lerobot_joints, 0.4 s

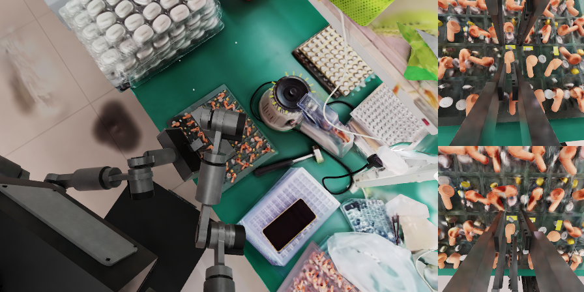R joints 140 -116 -98 -57 -14 106 43, 499 -78 29, 8 -3 -100, -38 -92 0, 18. L joints -83 -122 152 -86 38 80 -32, 462 -58 26, 49 -27 -83, -41 -91 5, 7. Torso joints 595. Base. Camera 327 -194 903, 19 12 -98, 53 -85 0
{"right_j1.pos": 139.7, "right_j2.pos": -115.7, "right_j3.pos": -97.8, "right_j4.pos": -56.6, "right_j5.pos": -14.2, "right_j6.pos": 106.4, "right_j7.pos": 42.6, "right_grip.pos": 19, "left_j1.pos": -82.5, "left_j2.pos": -122.2, "left_j3.pos": 152.2, "left_j4.pos": -86.4, "left_j5.pos": 38.1, "left_j6.pos": 80.2, "left_j7.pos": -31.5, "left_grip.pos": 8, "t1.pos": 595.0, "forward.pos": 0.0, "left.pos": 0.0, "turn_left.pos": 0.0}

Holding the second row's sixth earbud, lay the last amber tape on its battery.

{"right_j1.pos": 140.2, "right_j2.pos": -115.7, "right_j3.pos": -97.5, "right_j4.pos": -56.8, "right_j5.pos": -14.2, "right_j6.pos": 107.4, "right_j7.pos": 42.5, "right_grip.pos": 20, "left_j1.pos": -82.5, "left_j2.pos": -122.2, "left_j3.pos": 152.3, "left_j4.pos": -86.4, "left_j5.pos": 38.1, "left_j6.pos": 80.2, "left_j7.pos": -31.5, "left_grip.pos": 6, "t1.pos": 595.0, "forward.pos": 0.0, "left.pos": 0.0, "turn_left.pos": 0.0}
